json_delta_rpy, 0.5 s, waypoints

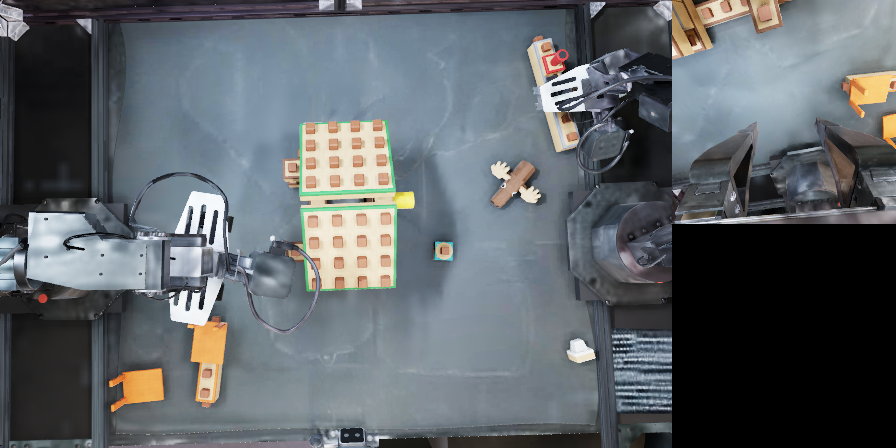R 265 -364 27, 20 4 -98, 21 -98 0, 31. L 2 181 190, 3 -5 -100, -98 18 -4, 57. Camera -8 15 856, 7 1 -100, -3 -100 -1

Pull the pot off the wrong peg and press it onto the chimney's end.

{"right": {"position": {"x": -50.7, "y": 49.4, "z": 48.4}, "rotation": {"roll": -0.1, "pitch": 0.3, "yaw": 14.1}, "grip": 0.00}, "left": {"position": {"x": -6.2, "y": 2.3, "z": -16.8}, "rotation": {"roll": -0.9, "pitch": -10.9, "yaw": -37.9}, "grip": 0.88}}
